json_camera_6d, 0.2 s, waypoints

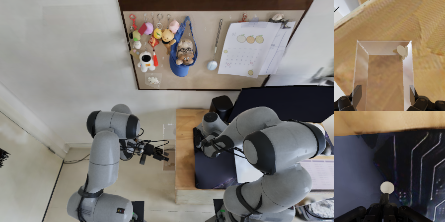R 282 232 1207, 20 58 79, 8 -81 58, 2. L 10 309 1281, 92 38 6, 0 -16 99, 81. Camera 1159, -3 -56 -83
{"right": {"position": [0.282, 0.232, 1.207], "rotation": [-0.977, 0.054, 0.206, 0.077, -0.813, 0.577], "gripper": 0.002}, "left": {"position": [0.010, 0.309, 1.281], "rotation": [-0.385, 0.911, 0.148, -0.002, -0.161, 0.987], "gripper": 0.081}}

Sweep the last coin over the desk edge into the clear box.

{"right": {"position": [0.282, 0.229, 1.208], "rotation": [-0.977, 0.056, 0.205, 0.074, -0.815, 0.575], "gripper": 0.002}, "left": {"position": [0.010, 0.309, 1.281], "rotation": [-0.383, 0.912, 0.150, 0.000, -0.163, 0.987], "gripper": 0.042}}
